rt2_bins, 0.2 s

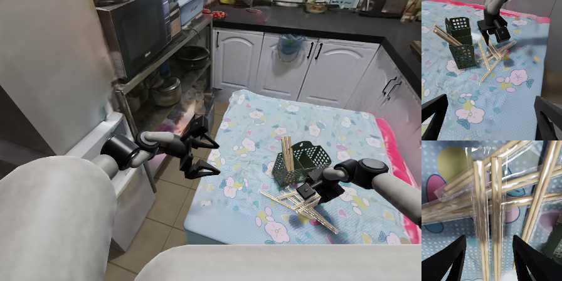R 442 -320 58, -1 3 -100, 91 42 0, 47. L 433 43 283, 1 -89 -45, -100 0 -1, 89. Base. Camera 64 58 730, 70 0 -71, 0 -100 0

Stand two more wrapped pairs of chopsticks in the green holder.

0 127 127 124 125 129 130 118 128 128 128 128 128 128 3 128 128 128
